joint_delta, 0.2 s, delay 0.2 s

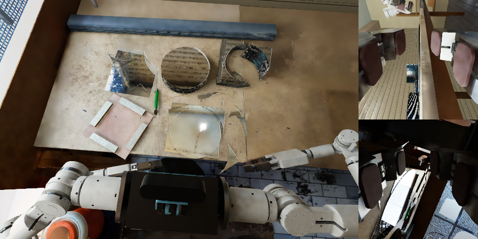R joints 23 4 -40 -91 -20 -94 -36, 160 -362 81, -26 91 -32, -33 24 92, 51. L joints 129 46 -55 -102 29 -50 65, 146 98 5, 25 -97 1, 3 0 -100, 51. Camera 68 -9 1088, 31 2 -95, 8 -100 1

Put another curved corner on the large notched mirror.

R460427496502512505484499 L500500500500500500500499
